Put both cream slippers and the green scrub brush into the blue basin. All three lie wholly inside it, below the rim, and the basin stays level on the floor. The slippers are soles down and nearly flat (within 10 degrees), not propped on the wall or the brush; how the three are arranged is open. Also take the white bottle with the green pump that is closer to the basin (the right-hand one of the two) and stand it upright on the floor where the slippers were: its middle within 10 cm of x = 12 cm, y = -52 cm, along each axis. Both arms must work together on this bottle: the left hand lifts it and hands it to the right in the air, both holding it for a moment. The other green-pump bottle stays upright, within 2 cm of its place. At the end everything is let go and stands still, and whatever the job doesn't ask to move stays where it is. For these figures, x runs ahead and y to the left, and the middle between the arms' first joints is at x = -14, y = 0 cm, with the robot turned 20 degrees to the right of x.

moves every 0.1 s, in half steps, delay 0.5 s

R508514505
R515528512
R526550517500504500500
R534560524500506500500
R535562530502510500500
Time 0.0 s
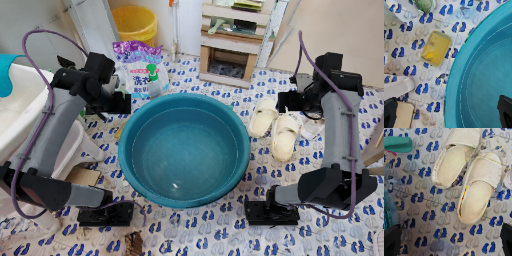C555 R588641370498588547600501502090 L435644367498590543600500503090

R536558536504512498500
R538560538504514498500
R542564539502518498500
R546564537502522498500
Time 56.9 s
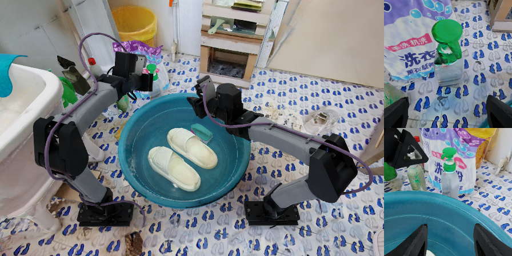C555 R502644386436528571574500567041 L452652415513561578599500483069

R506470499507502507500 L508482515508502499500
R506474499508502505500 L509486513506502499500
R504482500 L505492509
R502494502 L502496504
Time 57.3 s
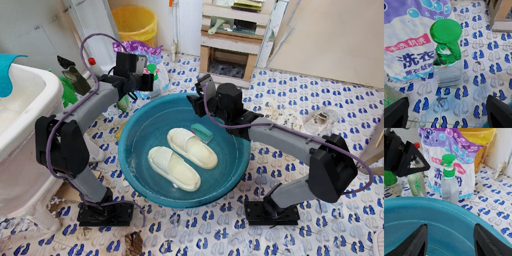C555 R502642386436525572575500566041 L453653416514561578598500482069

hold
R500504500
R500504500
R500504500
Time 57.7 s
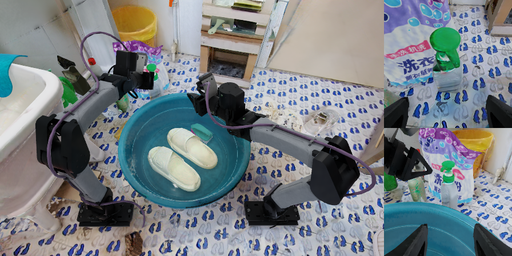C555 R502639386435521573575500566041 L453651417514559579598500482069

R500504500
R500504500
R500504500
R500504500
R500504500
R500504500
R500504500 L499508508
L500514514
R500504500 L503532530
L505544541
R500504500 L506550551
R500504500 L504548555
R500504500 L503538561506498499500
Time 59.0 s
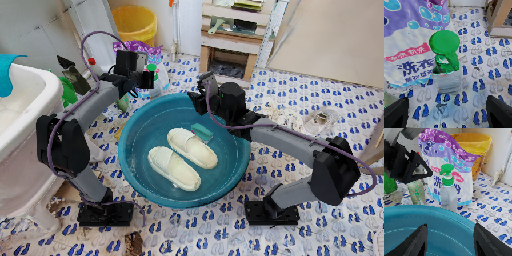C555 R502638386436519574575500566041 L453651418515559580598500482069

L503528561506498499500
L501514548506498499500
L500510540506498499500
L496510534
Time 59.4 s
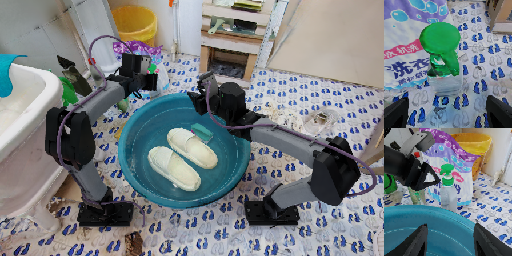C555 R502638386436519574575500566041 L455659424515561578598500481069

L496512532
L497516528
L495516524
L496510518
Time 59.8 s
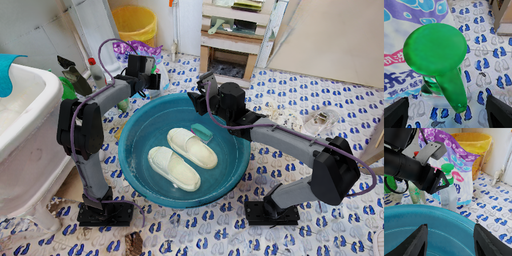C555 R502638386436520574575500566041 L457665432515560578598500481069

L494508515
L494510515
L494512519
L494514517
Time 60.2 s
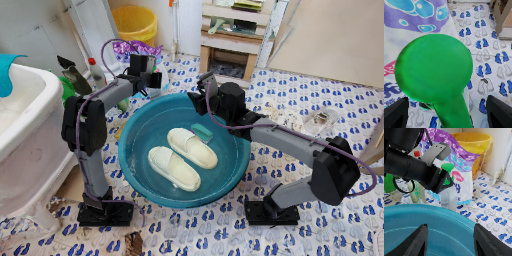C555 R502638386436520574575500566041 L457667436515559579598500481069

L492512513
L493508507
L493504505
L493504505
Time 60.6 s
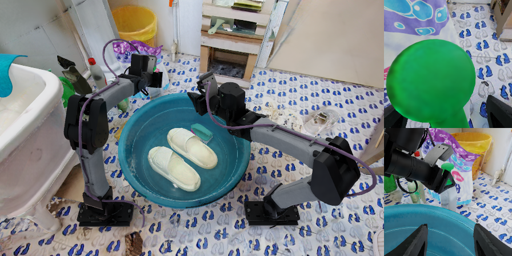C555 R502638386436520574575500566041 L458668438515559580598500481069

L493504505
L493504505
L496504504
hold
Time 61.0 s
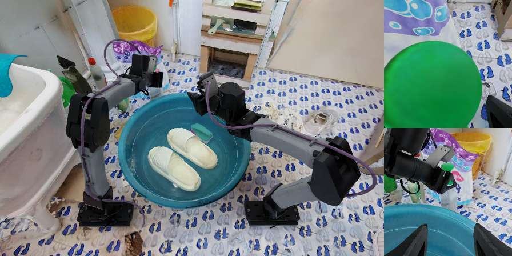C555 R502638386436520574575500566041 L458669439515559579598500481069

hold
hold
hold
R500500502500500500536 L500500498500500500460
R500500502500498500536 L500500498500500500460
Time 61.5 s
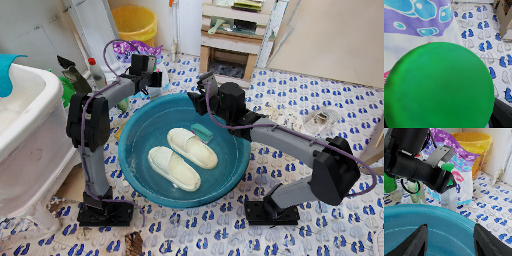C555 R502638386436520574575500566041 L457669440515559580598500482069

R502500502500498500520 L500482498500500500460
R502500504 L500464498500500500460
R500498504500496500500 L502438496500500500460
R502498504 L504412496502500500460
R504496504500496500500 L508386497506500499490
